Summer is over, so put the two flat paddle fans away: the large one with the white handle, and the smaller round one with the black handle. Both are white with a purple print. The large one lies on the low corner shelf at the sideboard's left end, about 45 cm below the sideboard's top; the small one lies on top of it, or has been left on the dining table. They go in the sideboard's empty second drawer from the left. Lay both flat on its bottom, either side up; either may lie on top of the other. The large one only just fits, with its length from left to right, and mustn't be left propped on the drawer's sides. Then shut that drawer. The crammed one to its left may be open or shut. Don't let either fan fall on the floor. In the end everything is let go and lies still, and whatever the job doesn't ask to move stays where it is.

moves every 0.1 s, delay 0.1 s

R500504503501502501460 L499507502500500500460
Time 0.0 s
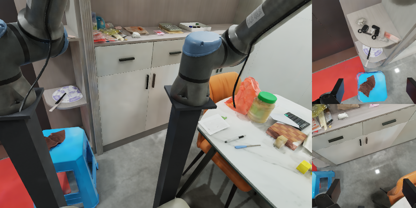C535 R538494498488588546597500525087 L363491457488587547598502521088

R501508506501503503460 L497514503501500500460
R502518514503507506460 L494532508501500500460
R502525519504510509465 L491545511502500500470
R502537528507515513480 L489561515502500500485
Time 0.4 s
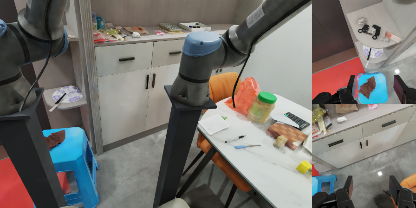C535 R538498501487586549598504520050 L361498459488587548598501521052

R503543532508518515490 L487568516502500500495
R504549536508520516500 L486573517502500500500
R504549537508520517500 L486572518503500500500
R505550538508520517500 L486572518503500500500
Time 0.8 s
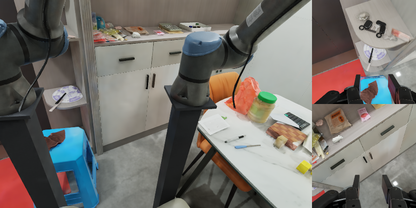C535 R539514513484578561598522499034 L356523465488585551598501521042

R504550537509520517500 L487572518503501500500
R504550537508520517500 L487573517
R505550537508520517500 L487573517502500500500
R505550537508520517500 L488573518503500500500
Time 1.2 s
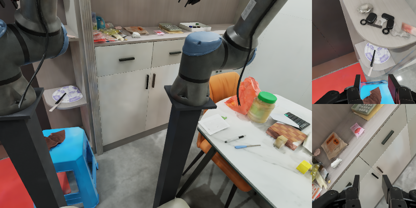C535 R541532527485567573587544478034 L351550471488584554598501521042

R505550536509520517500 L489573518503501500500
R505550536509520517500 L493573518504502500500
R505550536508520517500 L496573518504503500500
R504550537508520517500 L501573519505503500500
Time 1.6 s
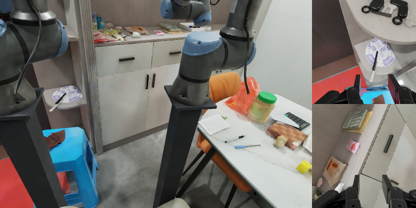C535 R543550541491555583568565464034 L347576478488581557598501519042

R504550537508520517500 L503573520506504500500
R504550537509519516500 L504573519506504500500
R504550536509519515500 L504573519506505500500
R503549537510517512500 L503574520506505500500
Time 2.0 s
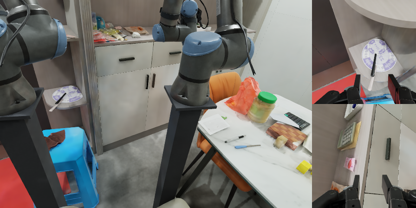C535 R544568555503545589542581458034 L348603485491576564599500515042

R502549537510516510500 L504574520506505500500
R501549537511514507500 L504574519506504500500
R500549537511514505500 L504573519506504500500
R499549537511513503500 L504573520506504500500
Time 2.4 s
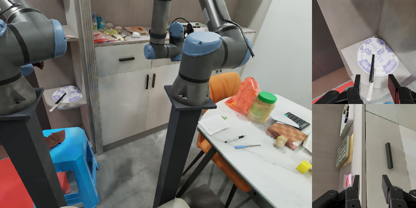C535 R545585569516534593523590463034 L348630493494571570600499509042

R499548536511513502500 L503573520506504500500
R499549536511513502500 L504573519506504500500
R500549536511513502500 L504574519506504500500
R499548536511512502500 L504573519506505501500
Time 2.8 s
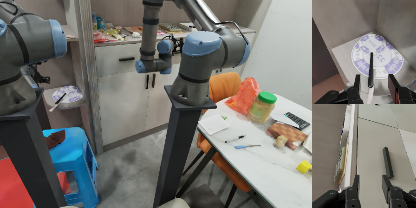C535 R545603582531521593515595473034 L349657500498565576600499504042

R500547534511512502500 L504573519506505501500
R499541530509510502500 L504566517505504501500
R500535525508509502500 L504560516505503500500
R499523516505506501500 L503542511503502500500
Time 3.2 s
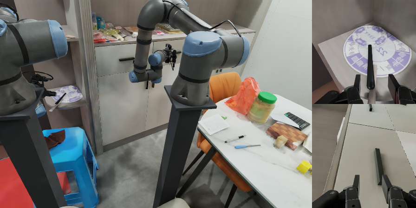C535 R545619595544510589509598484034 L350682507501560580600500498042

R500517511504504500500 L502530507502502499500
R500508504 L502512502
R500504502 L501506501
hold
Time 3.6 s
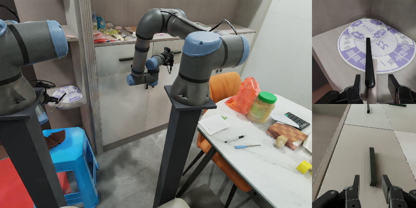C535 R545624598548506588508599489034 L351692509503558582600500496042

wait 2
R501501502 L500503501
R502502505 L500505503
R504504512 L500510506500501500500
R506506517 L500514509
R507508522 L500516510
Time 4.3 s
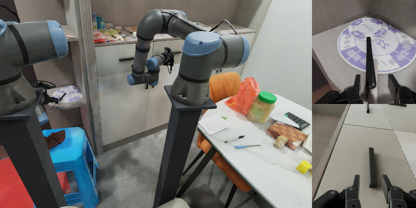C535 R546625601548506587508599489034 L350694511504558582600500496042

R508508524 L500515510500501500500
R508507521 L501512508
R508505518 L501511507
R506503513 L502509506
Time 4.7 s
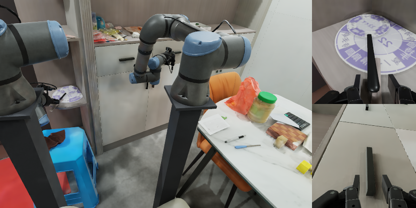C535 R548627609548506587508599489034 L350699514504558582600500494042

R505502511 L501509506
R504501507 L502508506
R504501507 L501508506
R503501505 L501506504
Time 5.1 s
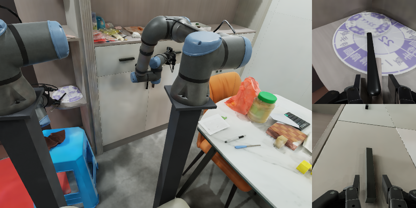C535 R550628613548506587508599489034 L350702517505558582600500494042

R502501504 L501505503
L502503501
L501502500
L501500499
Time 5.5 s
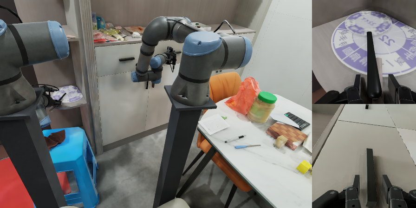C535 R551628614548506587508599489034 L350703518505558582600500494042

hold
hold
hold
hold
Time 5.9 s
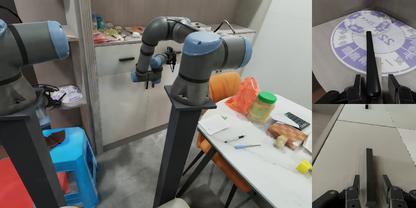C535 R551628614548506587508599488034 L351703517505558582600500494042

R501500499500500500466 L500500501500500500460
R501500499500500500466 L500500501500500500460
R501500499500500500468 L500500500500500500460
R500500500500500501484 L500500500500500500473
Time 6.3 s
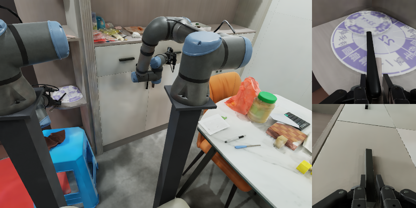C535 R551628614548506588508599489015 L351703518505558582600500494024

R500500500
hold
R500499500
R500498500500500499514 L500500500500500500514
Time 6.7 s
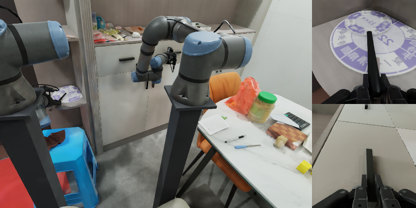C535 R551628614548506588507599489014 L351703518505558582600500494020

R500497500
R500496501
R500498501500500500491 L500500500500500500495
R500498501500500500486 L500500500500500500486
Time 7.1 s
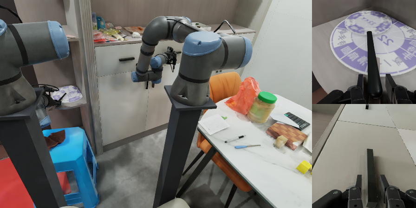C535 R551627614548506588508599488027 L351703518505558582600500494034

R500497501501500500488 L500500500500500500486
R500497501
R500497501
R500497501
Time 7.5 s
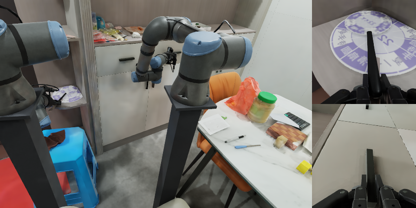C535 R551628614548506588509599488015 L351703518505558582600500494021

R500497501
R500497501
R500497501500500501486 L500500500500500500479
R500497500500500501486 L500500500500500500479
R500497500500500501486 L500500500500500500480
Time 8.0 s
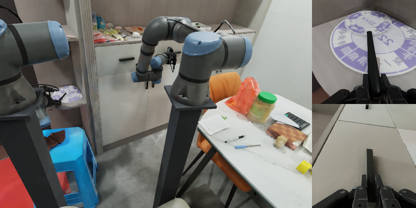C535 R551628614548506588508599488014 L351703518505558582600500494021

R500497500
R500497501
R500497501
R500497501
R500497501
R500497501
R500497500
R501497499 L500499500
R504497494 L500498499
R507497490 L500496499
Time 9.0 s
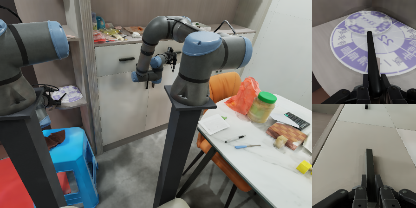C535 R552628613548507588508599488014 L351703518505558582600500494020

R513497480 L499493499
R517497474 L498490499
R521497467 L498489496
R522497466 L498489495
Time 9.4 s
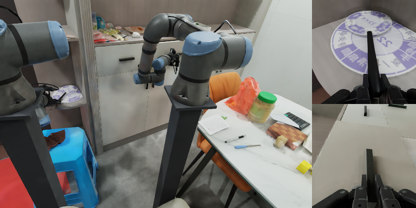C535 R557628606548507588508599488014 L351701517505558581600500494020

R524497463 L497489493
R524497463 L496488492
R524497463 L496489489
R524497463 L496489488
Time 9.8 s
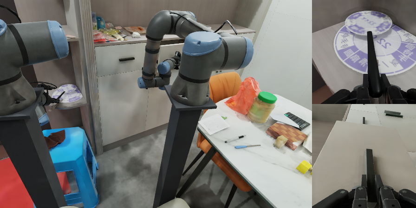C535 R566628592548507588508599488014 L350697514505558581600500494020

R524496463 L495490487500502500490
R524496463 L495490486
R522496465 L494492484500503500490
R521496468 L495492484
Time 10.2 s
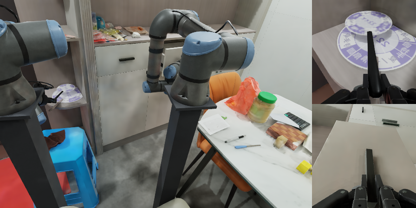C535 R575628578548507587508599488014 L349694509506558581600500492020

R517496474 L494492484500502500490
R500500500500500500490 L500500500
R500500500 L500500500
R502500496 L501501502
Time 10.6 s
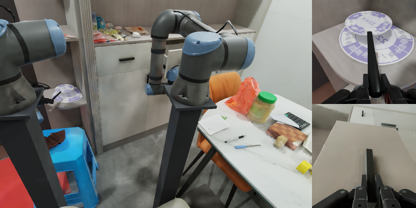C535 R578628573548507587508599488014 L348692506508558581600500490020

R503500495 L500499495
R496500504
R494500508
R494500506
